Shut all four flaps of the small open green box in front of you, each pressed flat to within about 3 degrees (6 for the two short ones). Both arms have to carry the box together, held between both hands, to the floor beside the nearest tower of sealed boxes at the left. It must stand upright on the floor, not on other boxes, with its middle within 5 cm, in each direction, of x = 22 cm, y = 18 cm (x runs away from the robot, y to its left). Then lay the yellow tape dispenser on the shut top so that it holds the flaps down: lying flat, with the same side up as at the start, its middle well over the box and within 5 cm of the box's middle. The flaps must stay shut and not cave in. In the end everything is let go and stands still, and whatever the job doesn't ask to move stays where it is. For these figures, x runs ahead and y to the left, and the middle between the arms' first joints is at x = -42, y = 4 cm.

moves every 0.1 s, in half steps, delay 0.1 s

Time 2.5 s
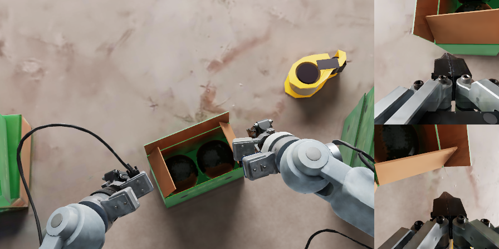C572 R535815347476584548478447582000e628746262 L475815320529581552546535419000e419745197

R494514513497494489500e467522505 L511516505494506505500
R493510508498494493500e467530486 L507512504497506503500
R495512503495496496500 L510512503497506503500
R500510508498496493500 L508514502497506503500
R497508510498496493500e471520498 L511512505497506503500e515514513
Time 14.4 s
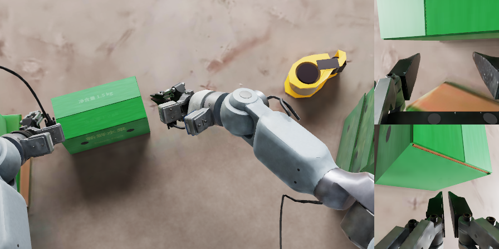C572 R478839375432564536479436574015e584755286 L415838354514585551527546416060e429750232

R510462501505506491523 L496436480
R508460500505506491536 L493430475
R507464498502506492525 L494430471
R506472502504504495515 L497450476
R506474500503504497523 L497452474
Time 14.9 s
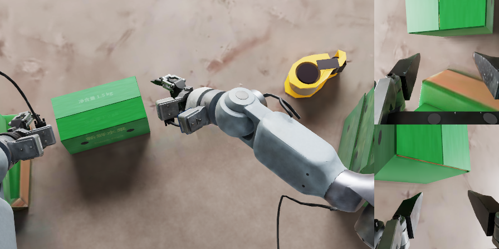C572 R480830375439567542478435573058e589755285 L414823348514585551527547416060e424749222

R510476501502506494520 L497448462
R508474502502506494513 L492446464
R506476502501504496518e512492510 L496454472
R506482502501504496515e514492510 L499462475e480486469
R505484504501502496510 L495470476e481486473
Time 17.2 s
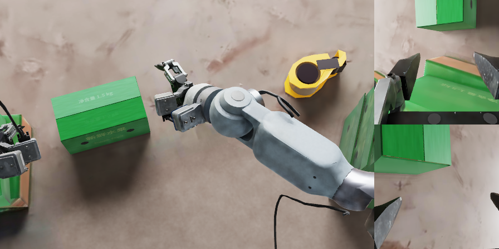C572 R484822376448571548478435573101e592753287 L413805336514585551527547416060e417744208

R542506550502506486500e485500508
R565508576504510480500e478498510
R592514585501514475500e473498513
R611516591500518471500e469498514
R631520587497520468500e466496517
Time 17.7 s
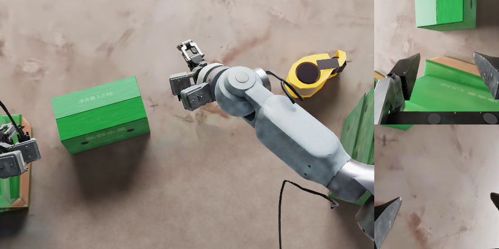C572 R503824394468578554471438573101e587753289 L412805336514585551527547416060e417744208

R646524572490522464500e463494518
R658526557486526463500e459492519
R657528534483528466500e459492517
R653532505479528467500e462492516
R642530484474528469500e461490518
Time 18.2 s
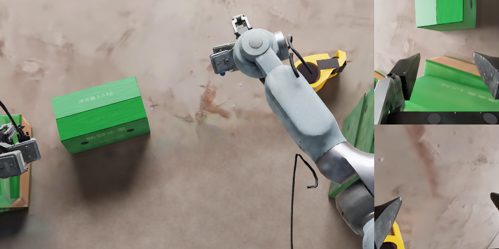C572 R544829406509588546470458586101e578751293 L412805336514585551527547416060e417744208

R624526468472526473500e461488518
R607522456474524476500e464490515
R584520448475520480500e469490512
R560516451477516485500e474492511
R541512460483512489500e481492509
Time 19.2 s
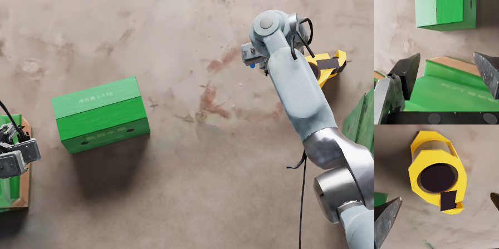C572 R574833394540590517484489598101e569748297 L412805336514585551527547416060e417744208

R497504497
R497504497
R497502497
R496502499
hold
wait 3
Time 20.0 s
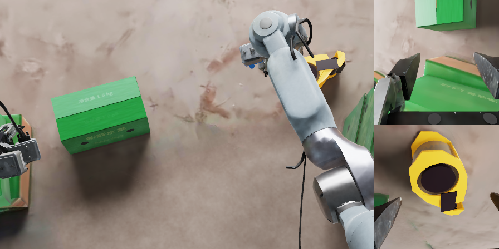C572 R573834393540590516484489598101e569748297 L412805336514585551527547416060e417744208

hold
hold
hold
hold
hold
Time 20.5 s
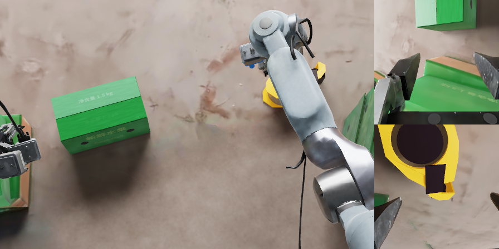C572 R573834394539590516484489598101e569748297 L412805336514585551527547416060e417744208

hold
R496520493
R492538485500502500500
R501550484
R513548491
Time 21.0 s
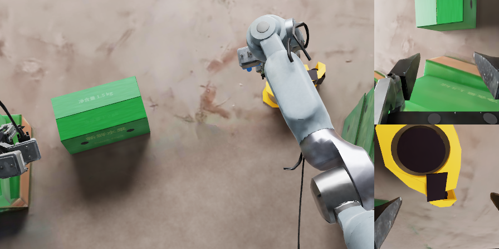C572 R572840392539590517484488598101e568748298 L412805336514585551527547416060e417744208

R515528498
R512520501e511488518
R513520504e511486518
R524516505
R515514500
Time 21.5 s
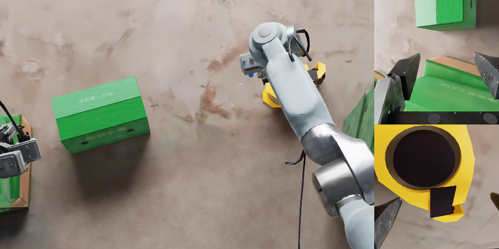C572 R574846393539591516484489598101e568746300 L412805336514585551527547416060e417744208

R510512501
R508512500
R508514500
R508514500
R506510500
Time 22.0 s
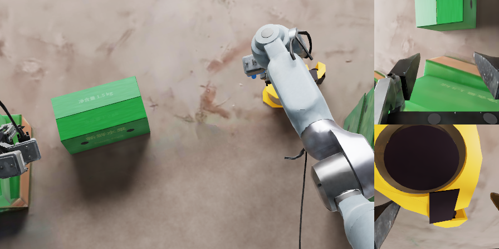C572 R576849393539590516484489598101e567744302 L412805336514585551527547416060e417744208

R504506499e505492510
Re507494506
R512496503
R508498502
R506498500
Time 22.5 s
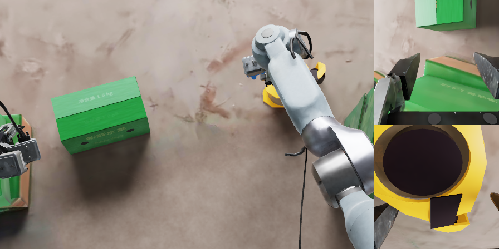C572 R576850393539591516485489598101e568743304 L412805336514585551527547416060e417744208

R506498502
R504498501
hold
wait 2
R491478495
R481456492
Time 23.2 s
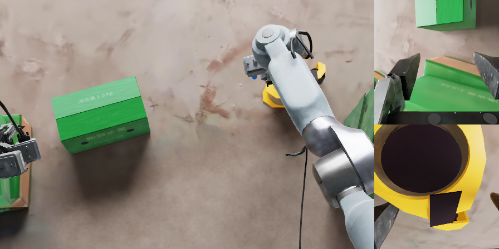C572 R576849392540590515485490598101e569745301 L412805336514585551527547416060e417744208

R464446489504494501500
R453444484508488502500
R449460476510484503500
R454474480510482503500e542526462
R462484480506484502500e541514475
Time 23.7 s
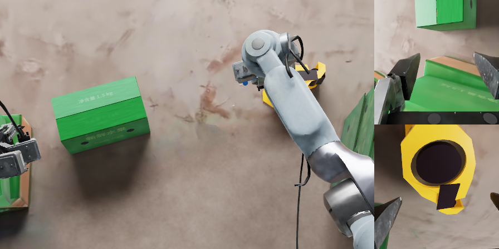C572 R566838387537590523476485596101e576752292 L412805336514585551527547416060e417744208

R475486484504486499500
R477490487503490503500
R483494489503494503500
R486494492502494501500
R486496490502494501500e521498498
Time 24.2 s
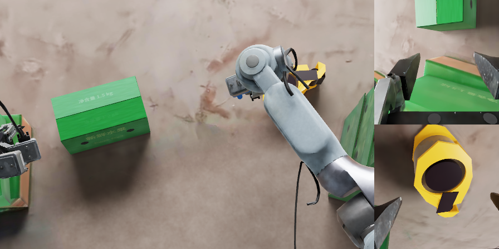C572 R562836384534589528469482593101e582755287 L412805336514585551527547416060e417744208

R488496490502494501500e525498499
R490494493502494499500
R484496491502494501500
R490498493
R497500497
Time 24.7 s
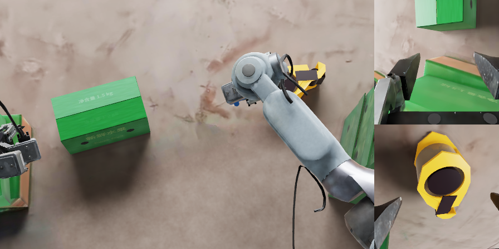C572 R559835382533589531465481592101e584755286 L412805336514585551527547416060e417744208

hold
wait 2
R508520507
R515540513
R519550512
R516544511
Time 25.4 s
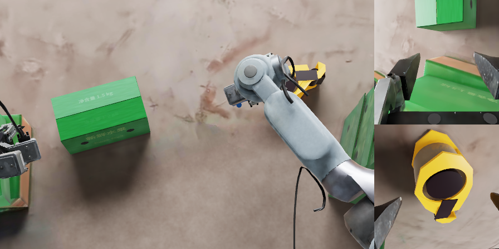C572 R562841385533589532464480591101e584755287 L412805336514585551527547416060e417744208

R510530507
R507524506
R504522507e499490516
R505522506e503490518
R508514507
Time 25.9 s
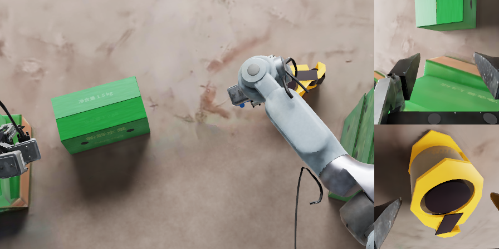C572 R564847387533589532464481591101e582754289 L412805336514585551527547416060e417744208

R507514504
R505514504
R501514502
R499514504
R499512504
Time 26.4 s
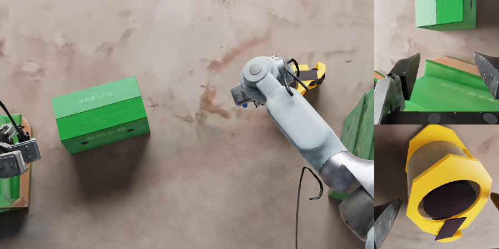C572 R565850388533589532464481591101e582753291 L412805336514585551527547416060e417744208

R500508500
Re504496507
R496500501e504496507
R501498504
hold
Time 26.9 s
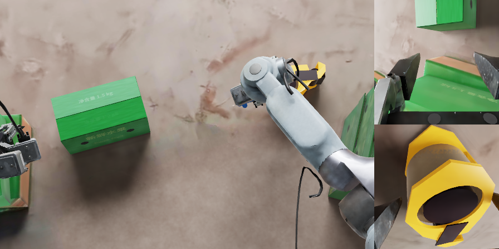C572 R565851388533589531464481591101e582752292 L412805336514585551527547416060e417744208

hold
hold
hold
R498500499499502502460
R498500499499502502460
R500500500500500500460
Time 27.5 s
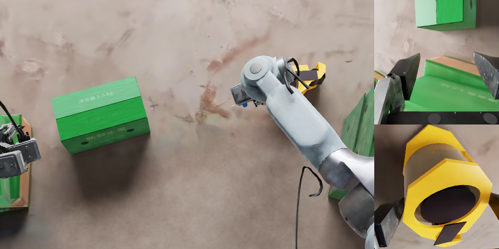C572 R565851388533589531465481592091e582752292 L412805336514585551527547416060e417744208

R501500498500500500460
R501500498500500500460
R501484498
R500468500
R487446502
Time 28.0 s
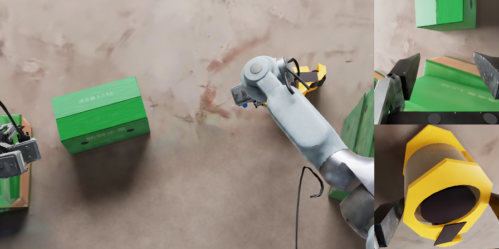C572 R566849387533590530465482592091e583752291 L412805336514585551527547416060e417744208

R473434500
R446428492
R431426488
R434440489
R445450494
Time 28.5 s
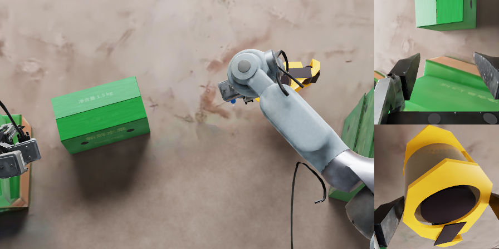C572 R554834383533589530465482592091e584752291 L412805336514585551527547416060e417744208

R475470501
R488486505
R497494503
R497496503
R499496504
R499496504
R499496504
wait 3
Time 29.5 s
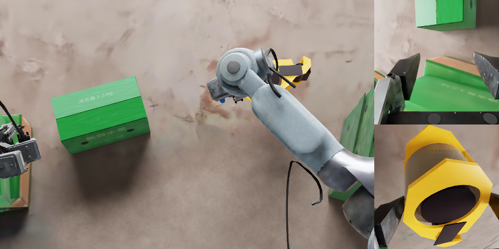C572 R551830383533589531465481592091e583752292 L412805336514585551527547416060e417744208

R488496507500496500490e497498503
R457490519502482501490e490494512
R411480532504462501490e482490520
R366470536506444502490e471484527
R329460535508432502490e465478535
R301454523508422500490e459472540
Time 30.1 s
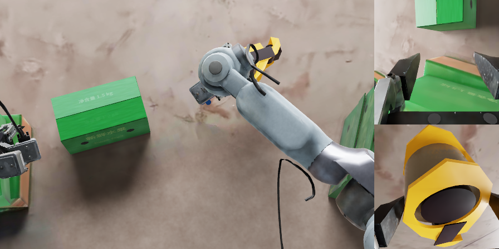C572 R526824391517588545433477570091e578748297 L412805336514585551527547416060e417744208

R283452501508414500490e454466543
R283456473504410499490e454462543
R294460448503412497490e454458543
R315466429501416496490e455456541
R346478413498422493490e458458536
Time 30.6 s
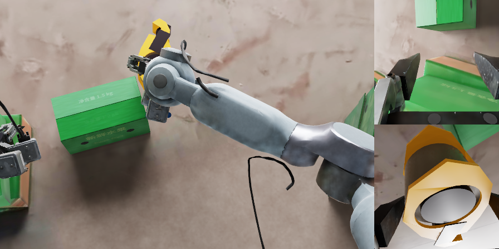C572 R471813382478586546403475499091e568740307 L412805336514585551527547416060e417744208

R384488412497434491490e464460529
R417494419496446493490e472466523
R448498437496460493490e480474517
R475500464497478495490e488484511
R489500486501492498490e494494505
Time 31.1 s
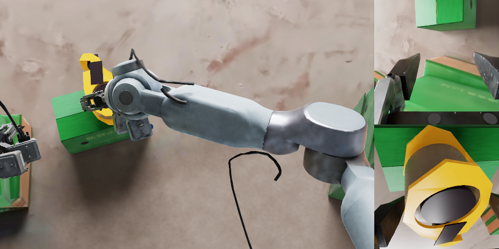C572 R451812364466589530411481458091e561732313 L412805336514585551527547416060e417744208

hold
hold
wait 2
R498516499
R498532499
R502542499
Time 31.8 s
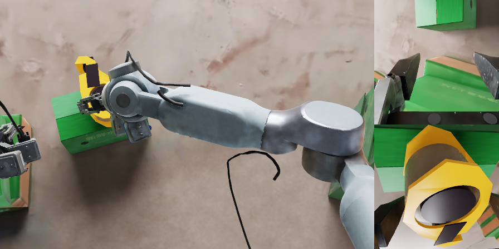C572 R450814364466589531412481457091e560731313 L412805336514585551527547416060e417744208

R504540499e494490507
R502530499e495486509
R503520503
R503510503500500500514
R502506501498500499511
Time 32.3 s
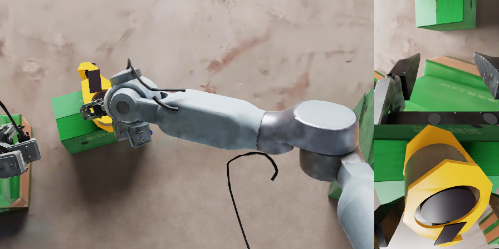C572 R450820364466589530412481457091e558731313 L412805336514585551527547416060e417744208

R502506499498500499509
R504506501
R502504499
R504504499
R502504499
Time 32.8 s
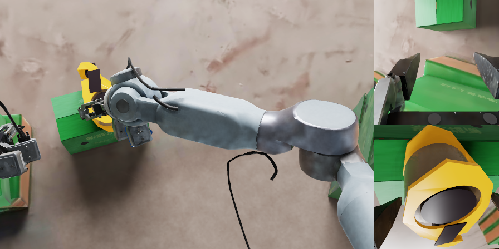C572 R450820364466589530412481457101e559730314 L412805336514585551527547416060e417744208

R502502499
R502498499
R506478502
R507458504
R507432511e527466529
R508416507e530456534
R509422511
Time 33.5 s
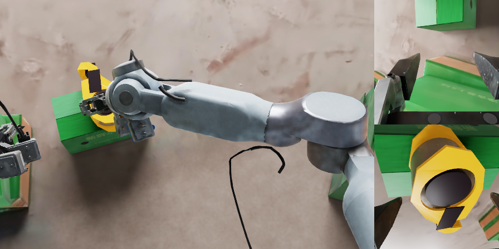C572 R453809365467590529411481458101e562727317 L412805336514585551527547416060e417744208

R505438506
R502468501
R499486502
hold
hold
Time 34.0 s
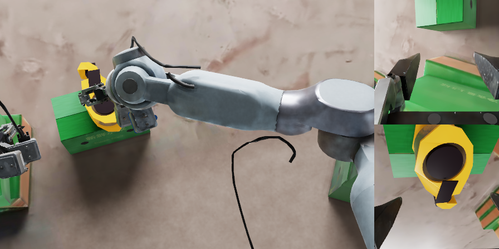C572 R453802366466589530412481457101e565723320 L412805336514585551527547416060e417744208

hold
hold
hold
hold
hold
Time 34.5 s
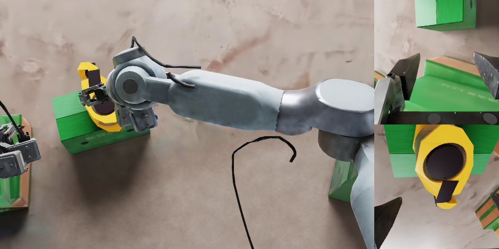C572 R454801366466589530412481457101e565723320 L412805336514585551527547416060e417744208

hold
hold
hold
hold
hold
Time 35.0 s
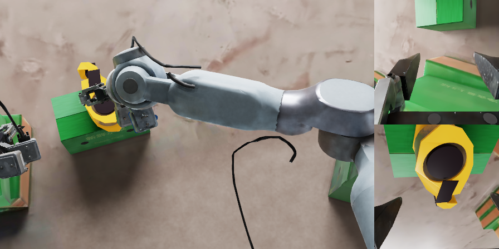C572 R454801366466589530412481457101e565723320 L412805336514585551527547416060e417744208

done
